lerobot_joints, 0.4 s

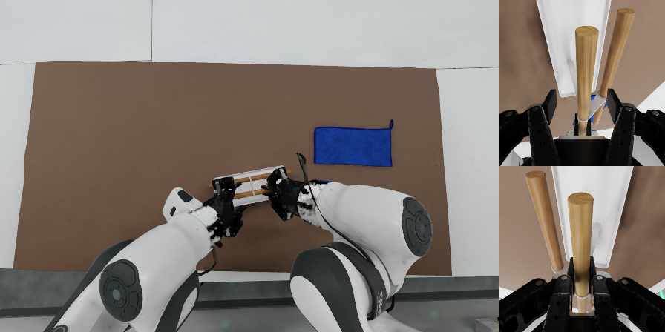R joints 10 -13 22 -136 39 139 83, 424 -70 200, 10 47 -88, -96 -17 -21, 16. L joints 6 -19 -57 -134 -37 148 -118, 408 2 204, 27 -38 -89, 96 19 21, 65. Camera 444 -19 752, 9 -1 -100, 1 -100 1
{"right_j1.pos": 9.6, "right_j2.pos": -13.5, "right_j3.pos": 22.3, "right_j4.pos": -136.1, "right_j5.pos": 39.2, "right_j6.pos": 139.1, "right_j7.pos": 83.4, "right_grip.pos": 18, "left_j1.pos": 6.5, "left_j2.pos": -19.1, "left_j3.pos": -56.9, "left_j4.pos": -134.4, "left_j5.pos": -36.9, "left_j6.pos": 147.6, "left_j7.pos": -117.8, "left_grip.pos": 74}

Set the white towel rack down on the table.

{"right_j1.pos": 9.4, "right_j2.pos": -15.5, "right_j3.pos": 21.0, "right_j4.pos": -138.2, "right_j5.pos": 39.9, "right_j6.pos": 138.3, "right_j7.pos": 81.6, "right_grip.pos": 0, "left_j1.pos": 0.8, "left_j2.pos": -28.3, "left_j3.pos": -46.7, "left_j4.pos": -134.8, "left_j5.pos": -40.0, "left_j6.pos": 137.2, "left_j7.pos": -115.1, "left_grip.pos": 73}
